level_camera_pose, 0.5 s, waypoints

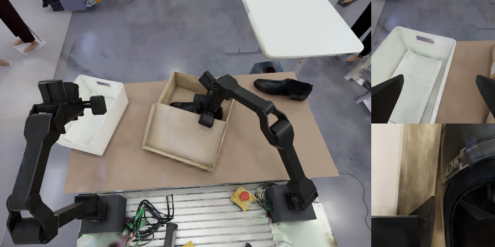R 62 838 501, -36 93 -8, 23 17 96, 18. L -376 616 444, -2 64 77, 100 -1 4, 86. Camera 902, -2 87 49, 100 2 0
R516709375464593492523517596018 L406654361498564577600499504086

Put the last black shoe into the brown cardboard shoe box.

R521690376461592496523514596018
